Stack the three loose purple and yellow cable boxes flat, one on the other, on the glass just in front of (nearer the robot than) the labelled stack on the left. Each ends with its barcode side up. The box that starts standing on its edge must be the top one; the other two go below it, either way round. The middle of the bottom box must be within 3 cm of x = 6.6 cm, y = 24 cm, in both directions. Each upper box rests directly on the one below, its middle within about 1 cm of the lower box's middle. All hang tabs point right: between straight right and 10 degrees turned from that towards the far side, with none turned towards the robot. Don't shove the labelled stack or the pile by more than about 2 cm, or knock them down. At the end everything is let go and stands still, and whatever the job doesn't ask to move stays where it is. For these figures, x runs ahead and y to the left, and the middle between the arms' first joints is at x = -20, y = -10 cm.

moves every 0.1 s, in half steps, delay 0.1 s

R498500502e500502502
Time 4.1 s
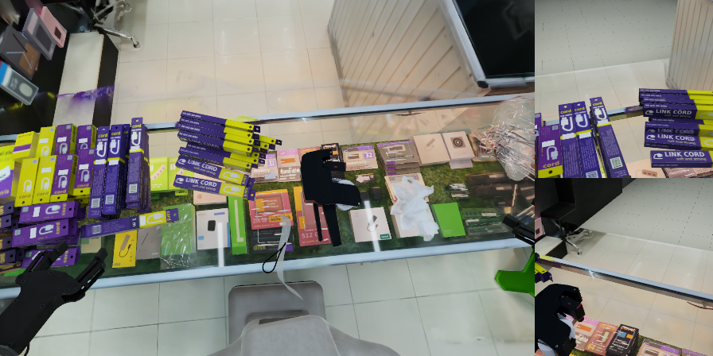C571 R608615272462557573588499547062e627612187 L426614259514557581598503481062e406606156

R493502510500498504500e501506510
R485506521499494508500e505510520
R476510533499492512500e506516530
R465510542499490516500e507522541
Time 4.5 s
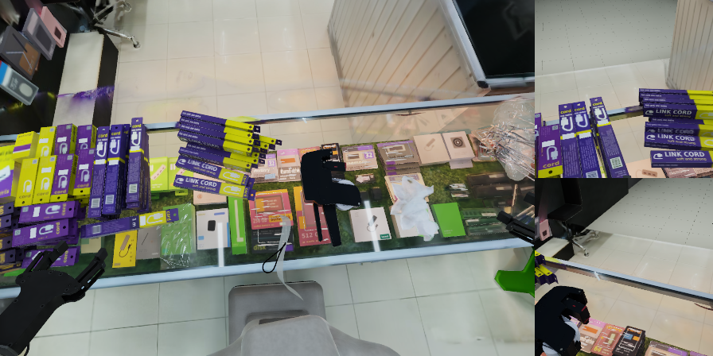C571 R606616275458556571587502549062e628614190 L426614259514557581598503481062e406606156

R453512549499488518500e507526551
R440512556499486520500e504528560
R428514560497482520500e502526570
R414516563495478520500e499524580
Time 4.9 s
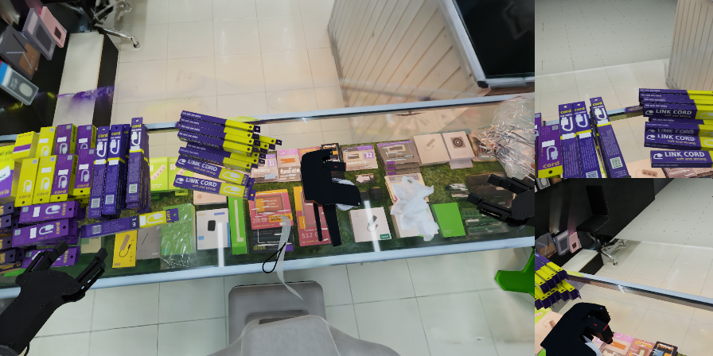C571 R596620285445552565581515556062e629618201 L426614259514557581598503481062e406606156

R398514564493476518500e494520590
R384514561491474515500e488516597
R370512554491470513500e480510601
R359514545489468509500e471504604
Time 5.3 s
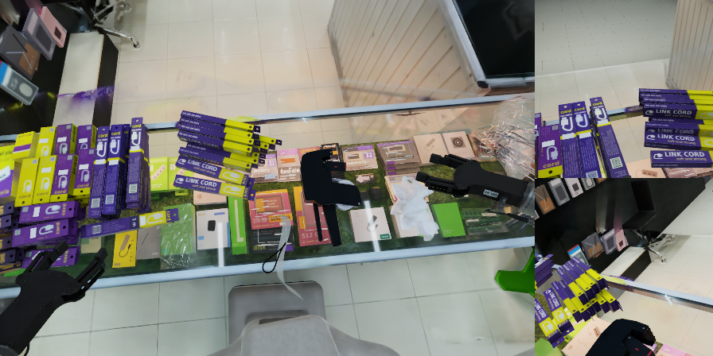C571 R574625297429549550568529568062e627622219 L426614259514557581598503481062e406606156

R348514534490468503500e463496608
R342514524492468498500e455488605
R341516510492466494500e445480603
R342520498493466490500e438472598
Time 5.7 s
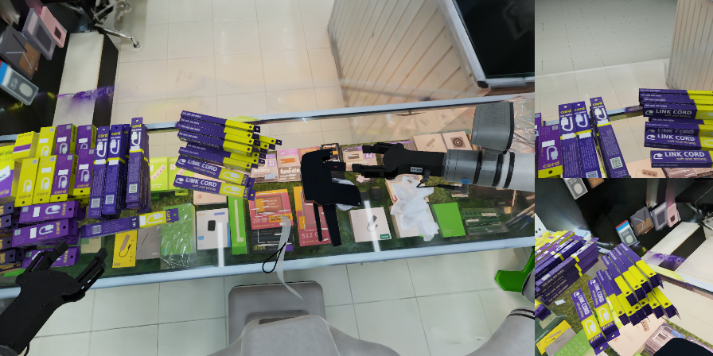C571 R544630303420553528551536578062e619620240 L426614259514557581598503481062e406606156

R347522486497468484500e432464592
R357524477501470480500e427460582
R370526470503470478500e423454571
R382530467505474476500e420450563
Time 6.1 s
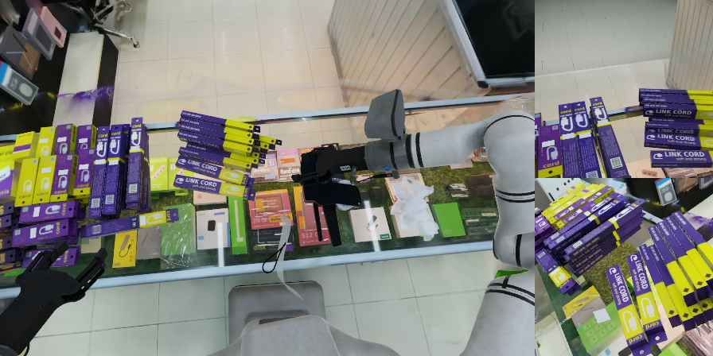C571 R514637300424564509538533587062e606613257 L426614259514557581598503481062e406606156

R396532467510476475500e419448551
R410532468514478475500e419448541
R424530473516480475500e424448531
R437528478516482475500e426450523
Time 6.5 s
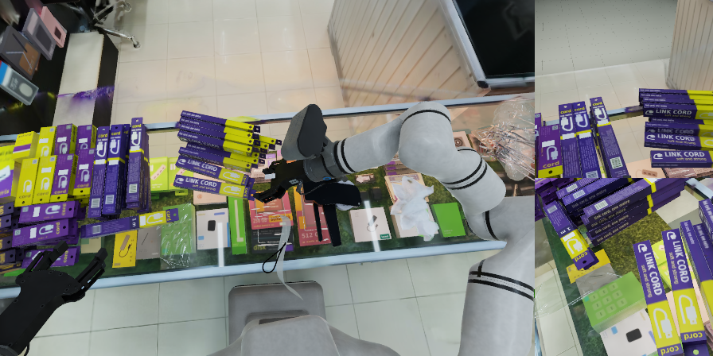C571 R495646293437577502529521594062e590603267 L426614259514557581598503481062e406606156

R449524483515486479500e433454516
R459518487515488483500e443460508
R468516492515490485500e452466503
R476510496513492487500e460472501
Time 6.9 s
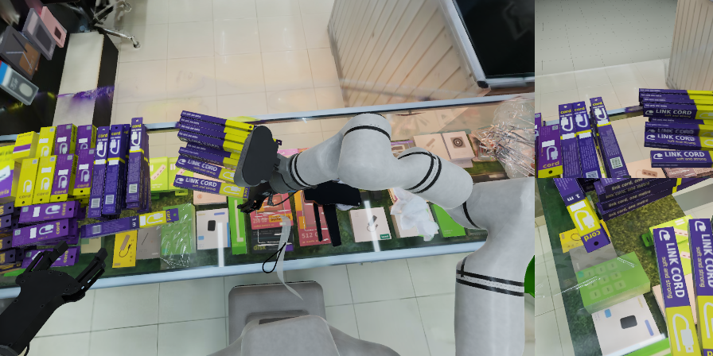C571 R486652290449586505522507597062e578595270 L426614259514557581598503481062e406606156

R482506497511494491500e470480500
R488502499506498496500e484488499
R494502500e494496500
hold
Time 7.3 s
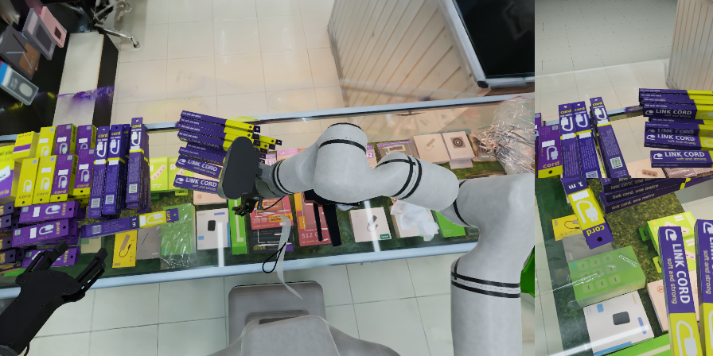C571 R484653290454588509519500598062e573591270 L426614259514557581598503481062e406606156

hold
hold
hold
R484522501500500500484
R468546500500500500484
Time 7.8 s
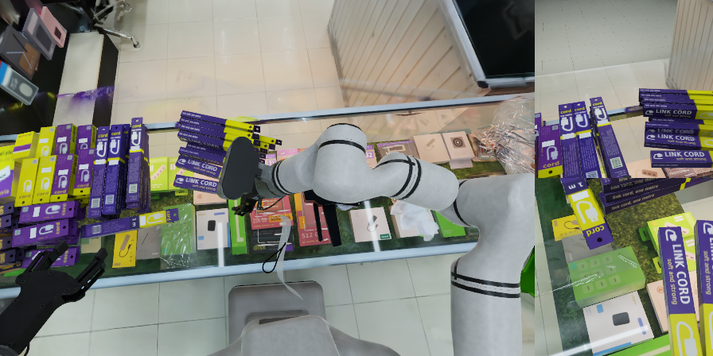C571 R483654290454588509519500598059e572592270 L426614259514557581598503481062e406606156

R472558496498500500490
R480556497
R492540499
R498522498
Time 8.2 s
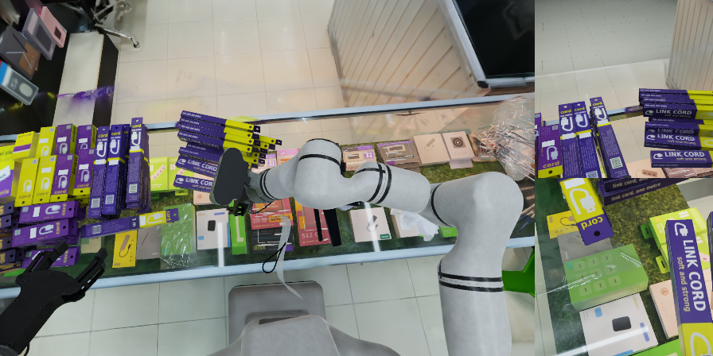C571 R478664290454588509519500598047e569596271 L426614259514557581598503481062e406606156

R497508484
R496506468
R495504460
R496504462
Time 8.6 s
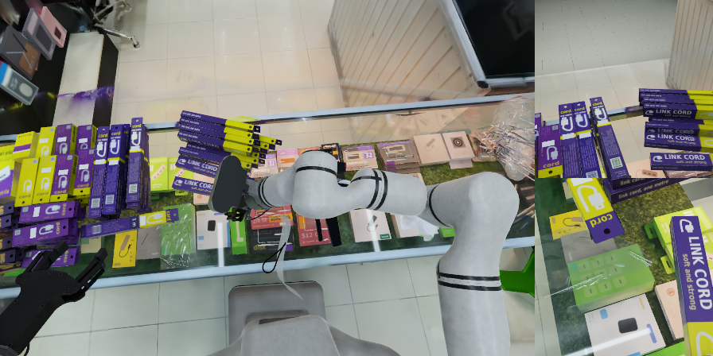C571 R477665287453588509520500598047e569597271 L426614259514557581598503481062e406606156

R500504474
R503494490
R504484500
R503484508500500498515
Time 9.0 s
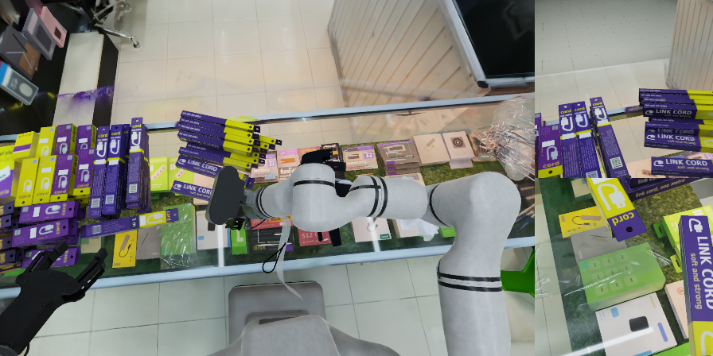C571 R477665283454588509519500598047e568596271 L426614259514557581598503481062e406606156

R503490512502500500515
R503494512500500500510
R503494512
R503494512
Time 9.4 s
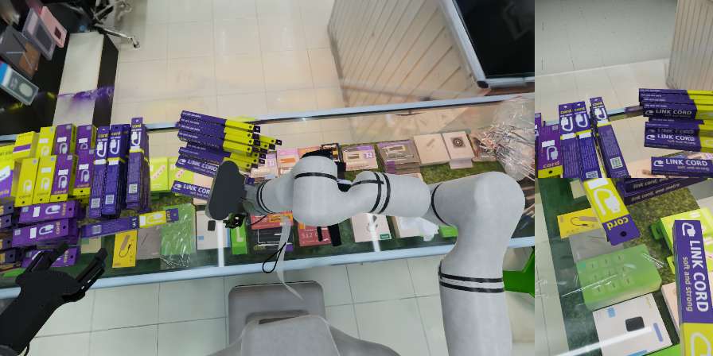C571 R477663285454588509519500598061e568595271 L426614259514557581598503481062e406606156

R503494510
R501496508
hold
hold
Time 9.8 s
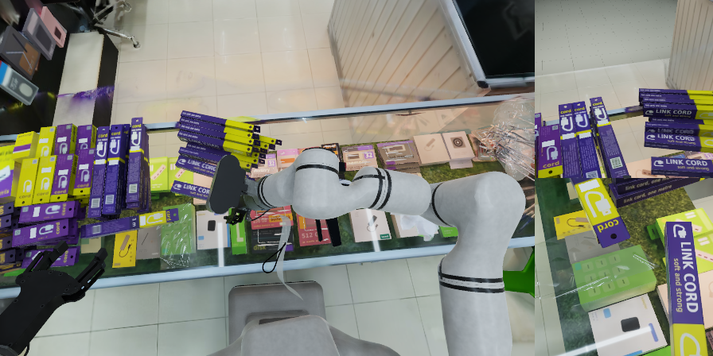C571 R477662286454588509519500598061e568595271 L426614259514557581598503481062e406606157

hold
R499502516500506500500 L502502502508508504494
R496506534500512500500 L504504504515518509494
R496512526500510500500 L506506506520520507500
R498514506 L507504508520520507500
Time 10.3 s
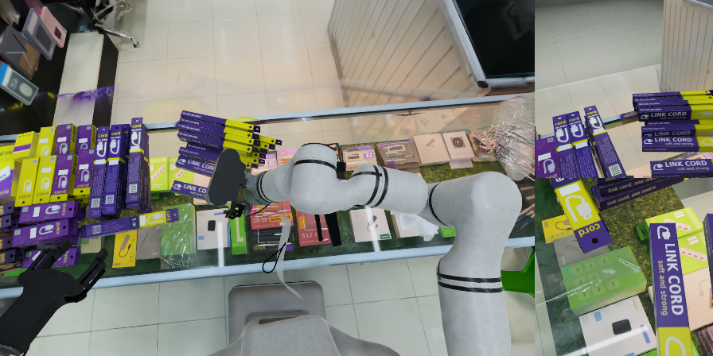C571 R477663290454588511524500597061e568596271 L426615260518552583596509473057e406612158

R498520498 L511504513520520507500
R500524500 L515502515520520507500
R500520500500500500489 L517502517520518507500
R500514498500500500489 L517502519520520507500
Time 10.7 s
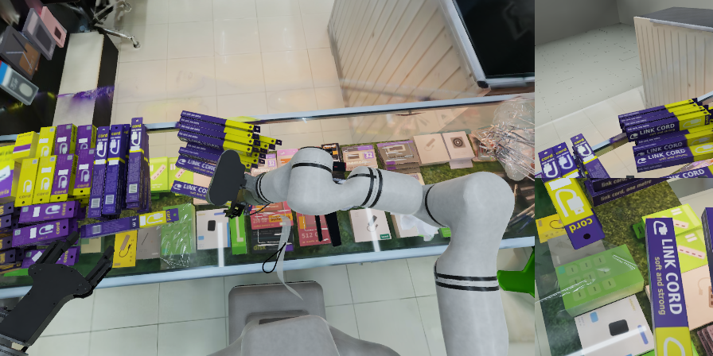C571 R477666291455588512524500597059e567597271 L428616262527542586590520462057e406625163

R500508498500500500460 L521504523520520507500
R500504498500500500460 L520502525520520505500
R500502500500500500473 L522502525520520507500
R500502500500500500489 L522500525520520507500
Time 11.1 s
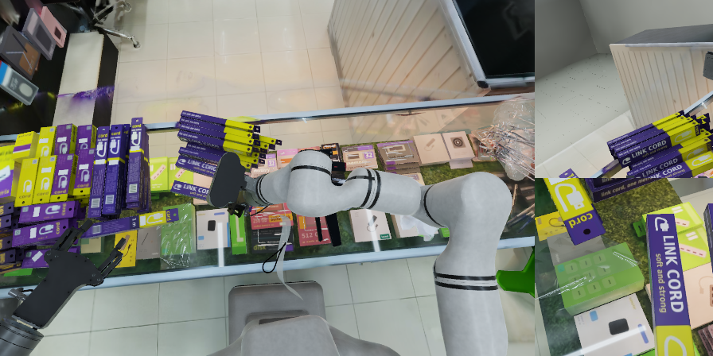C571 R477668291455588512524500597024e567598271 L432617267538533587582533452057e407636171

R500502500500500500489 L526500528520520507500
R500502500500500500489 L526500530518520507500
R508486499 L526500530518522507500
R516470497 L526500530520522507500
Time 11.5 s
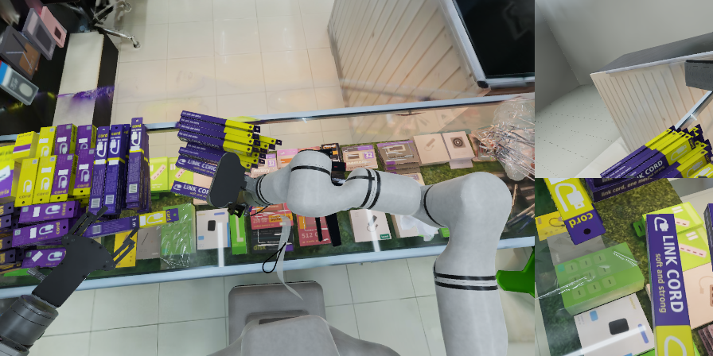C571 R477667290455588512524500597024e568598271 L437618272548525584571545446057e408643180

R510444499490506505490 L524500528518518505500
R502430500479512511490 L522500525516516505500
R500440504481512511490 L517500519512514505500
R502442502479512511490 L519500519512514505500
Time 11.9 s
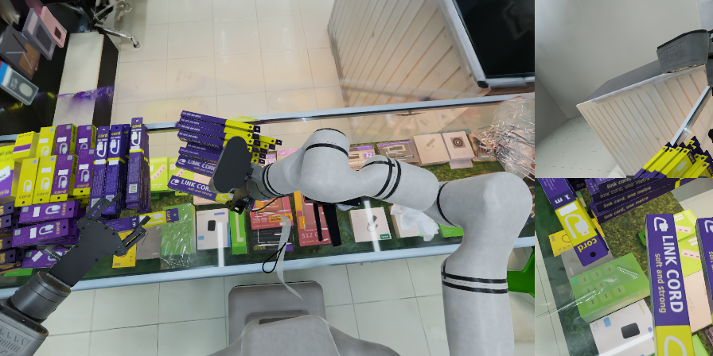C571 R478657290451587506529510595022e570594271 L442618278558518580561556444057e409648189

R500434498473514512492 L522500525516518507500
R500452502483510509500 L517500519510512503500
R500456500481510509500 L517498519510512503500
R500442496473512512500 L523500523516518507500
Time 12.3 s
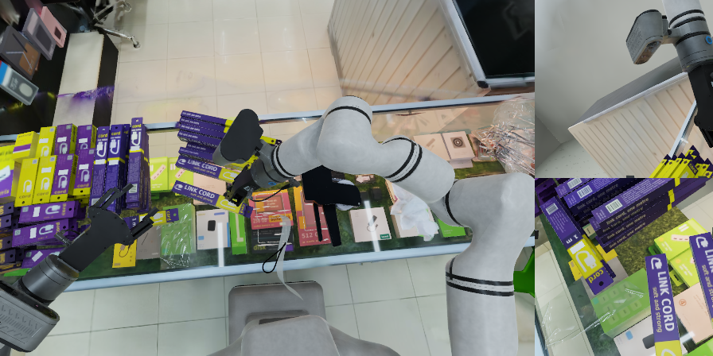C571 R478646289445583497535526590013e571592270 L445618282565514575552564443057e410649197

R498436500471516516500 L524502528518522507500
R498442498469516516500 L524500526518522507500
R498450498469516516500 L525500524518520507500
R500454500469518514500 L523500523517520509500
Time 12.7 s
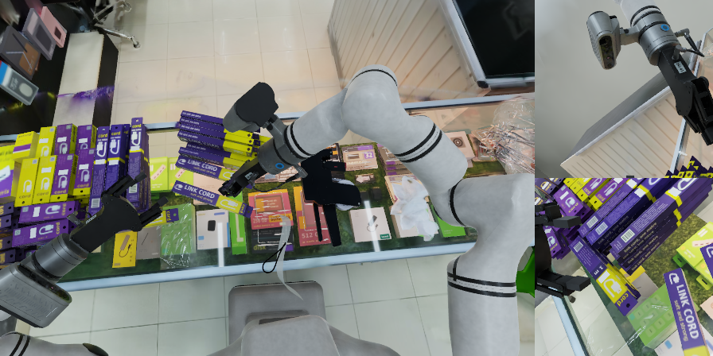C571 R477634289435575486539549578013e571591270 L450619287574509567539574446057e411650206

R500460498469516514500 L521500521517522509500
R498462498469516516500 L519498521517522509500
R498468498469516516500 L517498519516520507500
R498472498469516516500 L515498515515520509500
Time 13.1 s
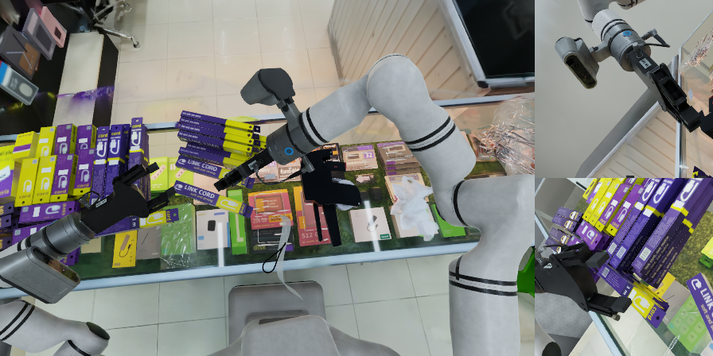C571 R477625288425563479541569560013e574594270 L454619291583507556526584452057e411647215

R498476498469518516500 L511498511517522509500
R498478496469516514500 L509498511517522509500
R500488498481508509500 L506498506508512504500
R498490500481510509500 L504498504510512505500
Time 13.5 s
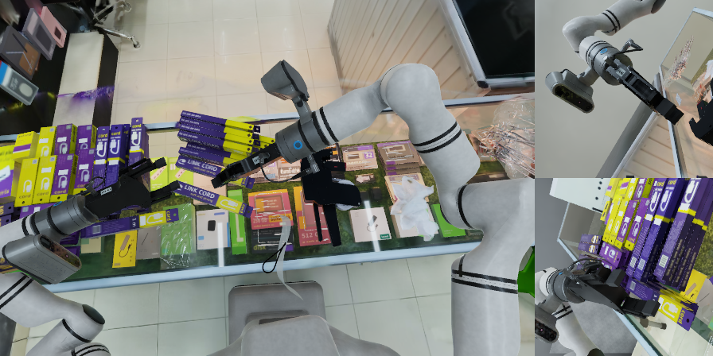C571 R476620287417550476539583539013e578599270 L456619293589506545514590459057e409642223

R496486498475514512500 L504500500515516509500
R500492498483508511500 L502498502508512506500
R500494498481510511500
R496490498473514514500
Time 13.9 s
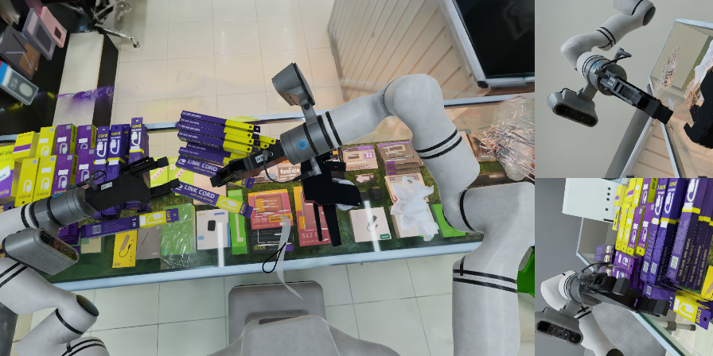C571 R476618287412541476535590524013e582603270 L457619294592507538507593465057e408638227

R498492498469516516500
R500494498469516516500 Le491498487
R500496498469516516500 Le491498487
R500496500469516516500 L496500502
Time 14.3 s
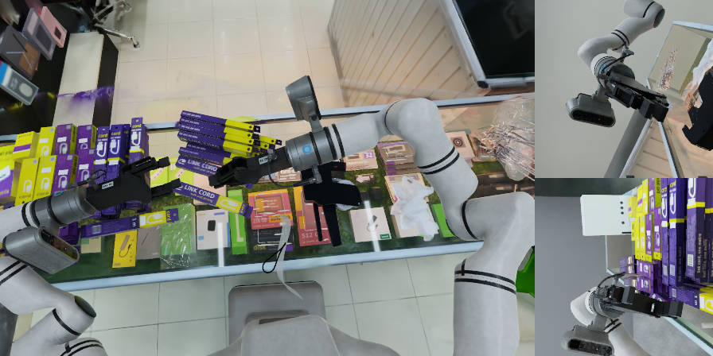C571 R475616286406526479526596501013e588612267 L457619294593508537506593465057e408637227

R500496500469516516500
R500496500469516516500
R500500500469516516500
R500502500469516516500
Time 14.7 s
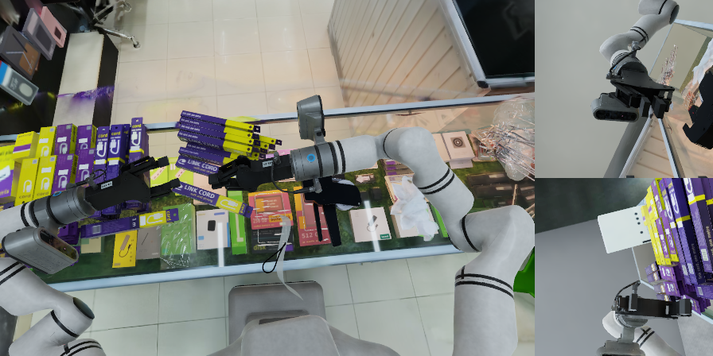C571 R475615286402511486514596476013e594621263 L457619294593508537506593465057e407637227

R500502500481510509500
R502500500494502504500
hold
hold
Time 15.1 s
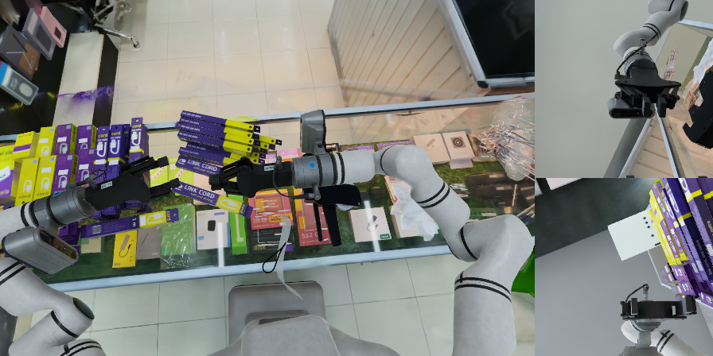C571 R475615286401504491507594466013e596626260 L457619294592508537507593465057e407637226

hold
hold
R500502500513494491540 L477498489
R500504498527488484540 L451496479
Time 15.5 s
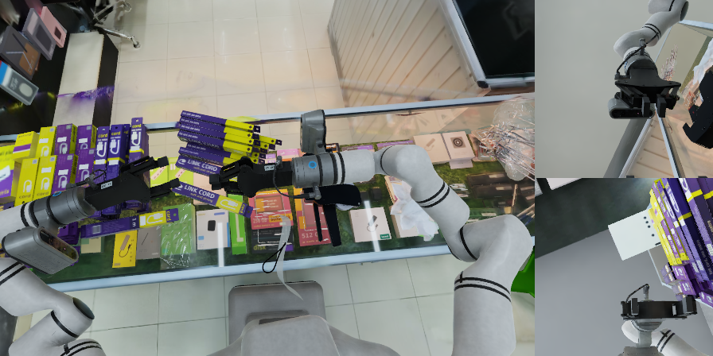C571 R475615286401505490508594467018e596625261 L456619293593507537506593465057e407636226

R502502500533484482537 L445494481
R502504500533484482518 L451494483
R502508500533484482507 L461496486
R502512498533484482500 L469496488
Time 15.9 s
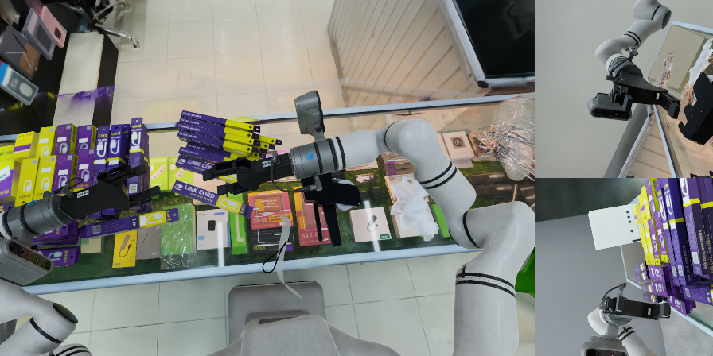C571 R475617286404520482522597490061e592616265 L447619289593507537506594465057e403631224

R504520498533484480500 L480496493e483480483
R504524498533484480500 L486496495e485484483
R504526498531486482500 L488498499
R506530498531486482500 L496500500
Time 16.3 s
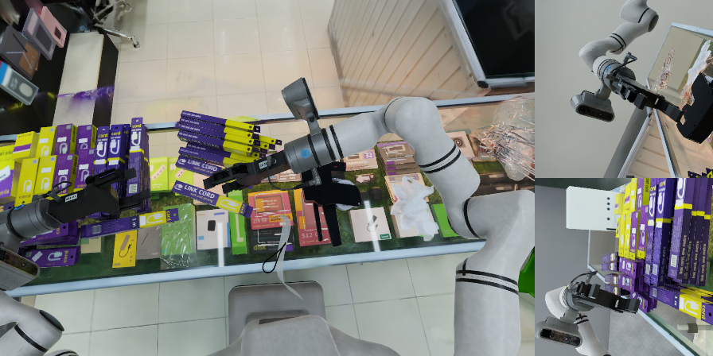C571 R476621286410538478535592516061e587608268 L443618288593507537507594465057e400628222

R508536501533484480500
R506538500533484480500
R506542498533484482500
R506544498533484482500 Le493494488
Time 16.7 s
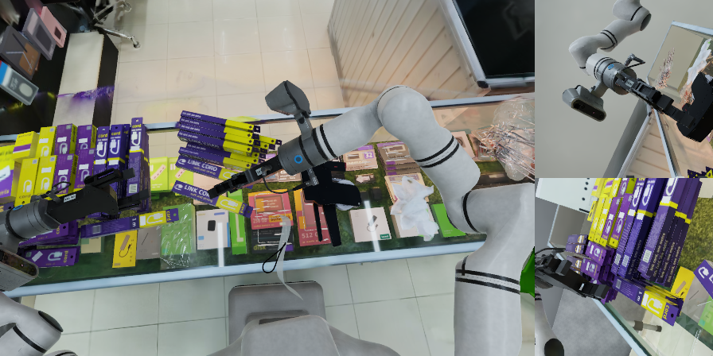C571 R478629285419554479543580541061e583602270 L443618288592508537507593465057e400627222

R506548498531484480500 Le491492487
R506548498533484480500 L496498502
R506550498533484482500
R506548500533484482500
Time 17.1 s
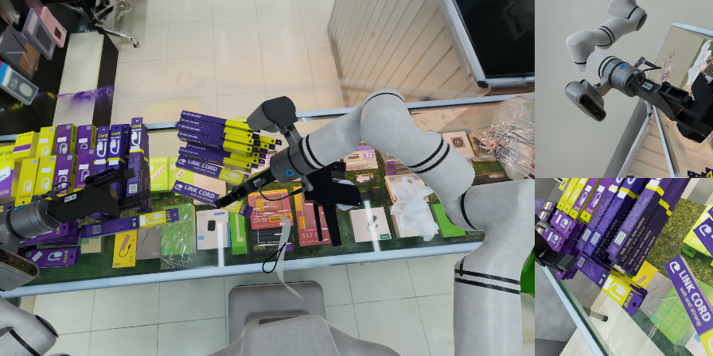C571 R479640285429569485547562563061e580599270 L443618288593507537507593465057e399627221

R506548502533484482500
R504542500531484484500
R502524500521490491500
R500520500519492491500 Le493494490
